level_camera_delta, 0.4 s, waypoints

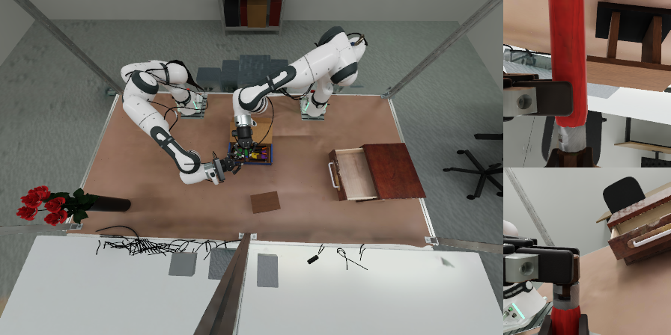R -54 803 310, 94 8 33, 26 46 -85, 22. L -37 757 297, 9 46 -88, 97 14 18, 20. Camera 1063, -1 95 31, 100 1 0

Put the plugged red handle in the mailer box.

R502493496500501499478 L500505502502501500480
